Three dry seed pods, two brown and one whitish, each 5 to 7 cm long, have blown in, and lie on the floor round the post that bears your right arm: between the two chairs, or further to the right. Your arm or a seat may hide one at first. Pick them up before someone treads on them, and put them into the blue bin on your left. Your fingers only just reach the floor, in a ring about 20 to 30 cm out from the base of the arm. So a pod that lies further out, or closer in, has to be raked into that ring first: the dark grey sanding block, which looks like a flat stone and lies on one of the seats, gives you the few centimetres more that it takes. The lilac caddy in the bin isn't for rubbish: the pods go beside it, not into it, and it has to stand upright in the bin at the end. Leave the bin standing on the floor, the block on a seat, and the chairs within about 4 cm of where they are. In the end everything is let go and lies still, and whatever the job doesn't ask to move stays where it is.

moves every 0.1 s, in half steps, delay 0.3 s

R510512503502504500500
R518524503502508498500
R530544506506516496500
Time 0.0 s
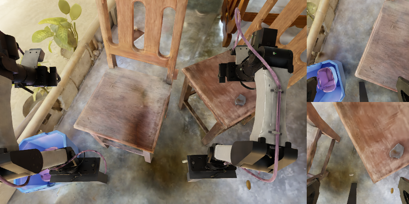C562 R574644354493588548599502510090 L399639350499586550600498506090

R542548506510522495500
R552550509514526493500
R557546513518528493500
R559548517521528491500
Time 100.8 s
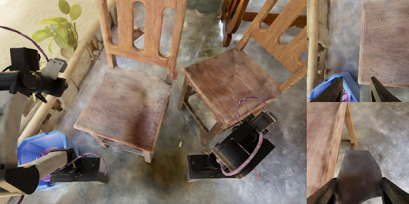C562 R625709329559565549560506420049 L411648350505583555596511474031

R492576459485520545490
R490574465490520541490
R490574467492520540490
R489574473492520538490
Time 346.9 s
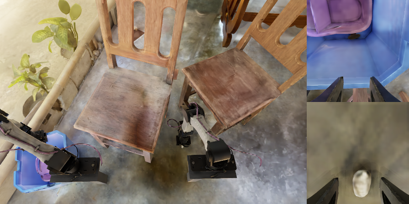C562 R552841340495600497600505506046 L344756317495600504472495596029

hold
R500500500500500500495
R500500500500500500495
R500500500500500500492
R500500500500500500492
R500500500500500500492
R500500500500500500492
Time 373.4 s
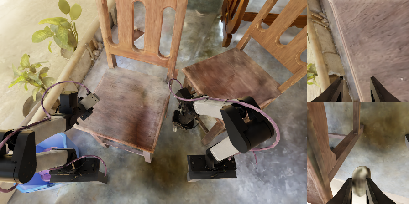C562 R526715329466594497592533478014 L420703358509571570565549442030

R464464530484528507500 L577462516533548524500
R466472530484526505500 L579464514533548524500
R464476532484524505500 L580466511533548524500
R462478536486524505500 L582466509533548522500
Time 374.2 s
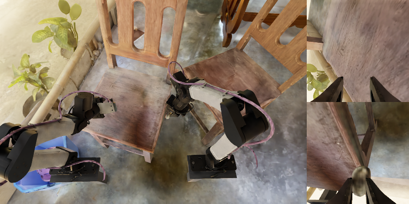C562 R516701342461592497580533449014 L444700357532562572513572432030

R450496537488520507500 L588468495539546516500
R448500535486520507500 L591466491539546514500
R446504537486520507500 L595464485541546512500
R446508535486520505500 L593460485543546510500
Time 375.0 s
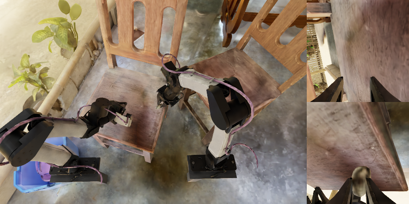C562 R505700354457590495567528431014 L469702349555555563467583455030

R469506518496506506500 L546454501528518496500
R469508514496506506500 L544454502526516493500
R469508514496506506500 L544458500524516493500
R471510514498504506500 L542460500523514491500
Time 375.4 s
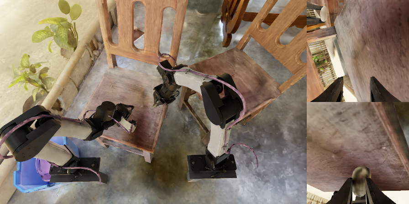C562 R502702356457590494564525427014 L475701345560553560458585468030

R471508514498504506500 L540460502521512491500
R471506516500502506500 L538458502519510491500
R471506514500502506500 L538458502519510491500
R471508514498502506500 L538458502519510491500
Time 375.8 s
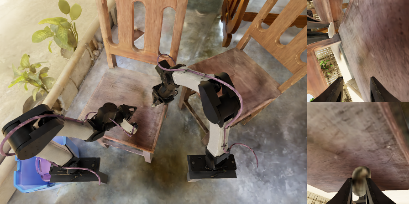C562 R501703357457590493562524425014 L478701344563551558454585475030

R475508513 L532460506517508491500
R477506511 L528462508515506491500
R482506507 L523460511515504489500
R482504507 L524462509513502489500
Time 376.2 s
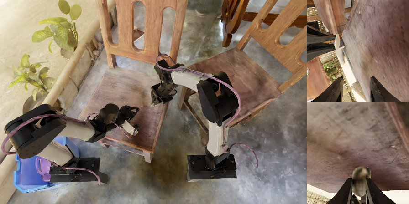C562 R499703358456590493561524424014 L481701342565550557452585479030

R482504507 L522462509513502489500
R482504507 L522464509511502489500
R484504507 L518468509511502491500
R490502505 L512476507506500492500
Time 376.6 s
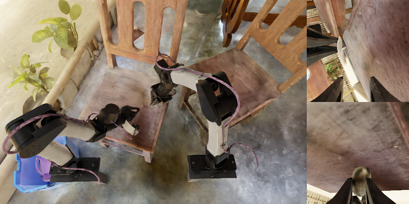C562 R499703358456590493560523424014 L482701342566549557452586481030

R496500504 L506488502
L502496500
hold
hold
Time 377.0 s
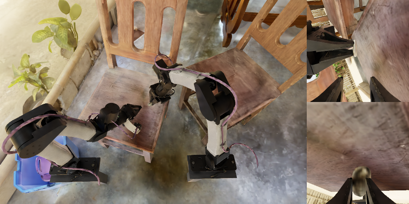C562 R497704359454589492560524424014 L484697343569544558456588486030

hold
L508504508
L517508517500500498500
L529514524
L533520526
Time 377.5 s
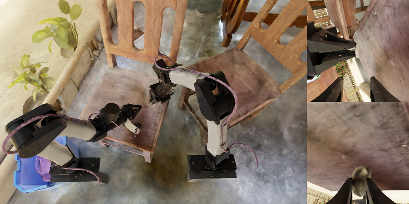C562 R496704359454589492560525424014 L484696343569543558456589486030

L531516526
L527514524
L517508515
L513510511
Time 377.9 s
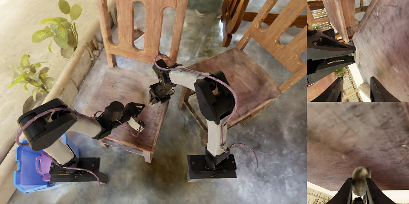C562 R496704359454589493560525424014 L489699347569544558456589486030

L511510511
L513512511
L510510507
L508510506
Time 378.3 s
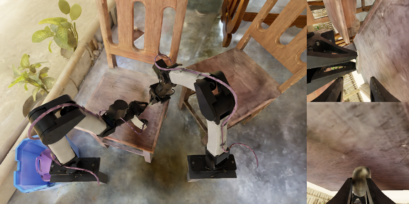C562 R496704359454589493560525424014 L492700350569542558457589487030

L508512506
L510514509498500502500
L510516509
L506512506498500502495
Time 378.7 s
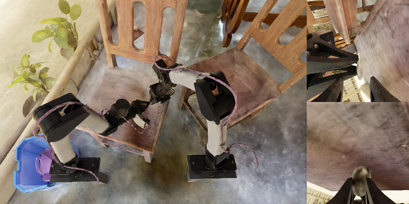C562 R496704359454589493560525424014 L494701351570542558457589487030

L502512502496500502495
L498512498496500502492
L498510498496500504492
L496512498496500504492
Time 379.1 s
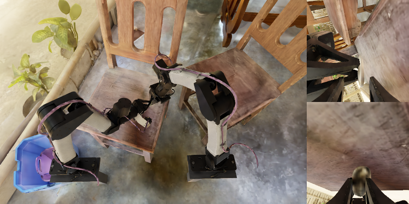C562 R496704359454589493560525424014 L495702353570542558457589487027

L496512498496500504492
L498510498498500502492
L498508500498498502494
L498504500498500500495
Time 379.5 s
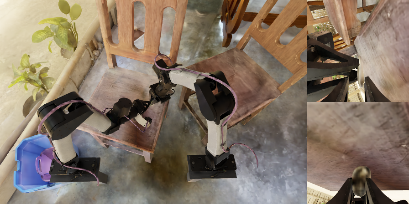C562 R496704359454589493560525424014 L495702353569542558457589487016

L500500500500500500495
L500500500500500500495
L500500500500500500495
L500500500500500500495
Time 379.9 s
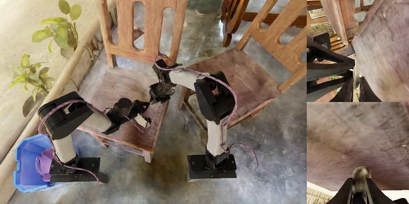C562 R496704359454589492560525424014 L495703353569544558456589486006

L500500500500500500506
hold
hold
hold
hold
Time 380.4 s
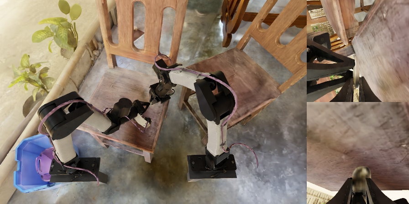C562 R496704359454589492560525424014 L495703353569544558456589486006

R500500500500500500520
R500500500500500500520
R500500500500500500513
hold
hold
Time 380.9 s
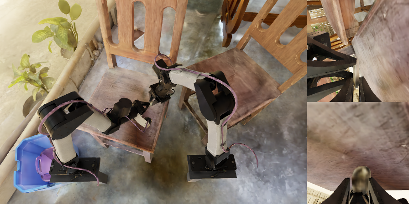C562 R496704359454589493560525424027 L495703353569544558456589485006

hold
R510488505 L488494491
R522476509 L479488483
R540464494506496500500 L453480479496494498500
R557454477514492503500 L433470480492486494500
R564450462518488503500 L429468484488484491500
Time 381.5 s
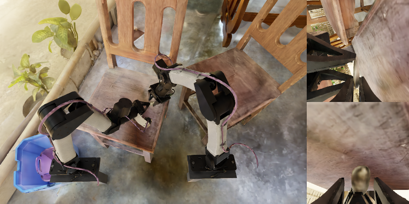C562 R497703359454589492560524424033 L495703353569544558456589485006

R565452448522484503540 L422476500483476489500
R561464443524482503540 L415488509477470487500
R555480445520484501528 L423498510477470489500
R559484449524484499508 L421502508475468487500
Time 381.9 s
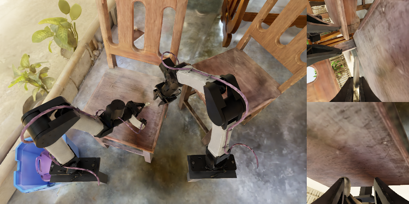C562 R504697356453588495561528426042 L488698349568542560460590483006

R563482453526486499505 L419502507473466484500
R573484454528486498500 L411500507471464480500
R576482458530488498500 L410500505471462480500
R582488465528490496500 L412504501469460478500
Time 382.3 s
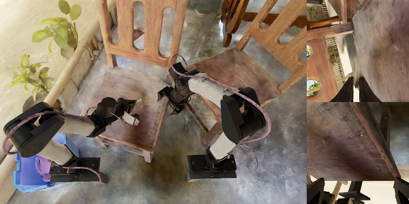C562 R513693346453588499565534433079 L478694352562543566469590470006

R586494465527492491500 L412510499469460478500
R590500471523494489500 L412514497469460478500
R591504477521496485500 L412518495469460478500
R595510485519500485500 L416518491469460478500
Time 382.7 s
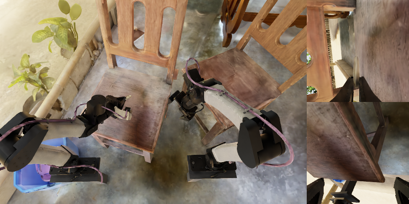C562 R526689339453587511567544440080 L464690356552544573488589455006

R595516491515504483500 L418518489471460478500
R594520497511506483500 L421522486471460476500
R590522503507508482500 L421526486471458476500
R590524505505508482500 L421528484471458476500
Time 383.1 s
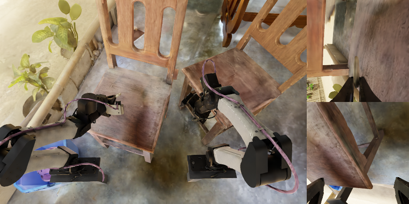C562 R539688337457588521566546441080 L453689357543546578506584447006

R588526505503508484500 L423528484473458476500
R588530501501510484500 L425528482473458476500
R588530497499510486500 L427530480475458475500
R589528493499510486500 L429530480475458475500
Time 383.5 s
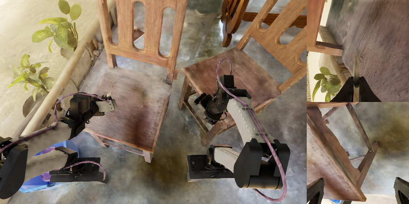C562 R554690339466590528563544437080 L443689358533550580526577442006

R589528491499510486500 L429530480477458475500
R589526485499510486500 L433532478477458475500
R587526483499510486500 L433530478479456475500
R587524477499510486500 L437530476481456475500
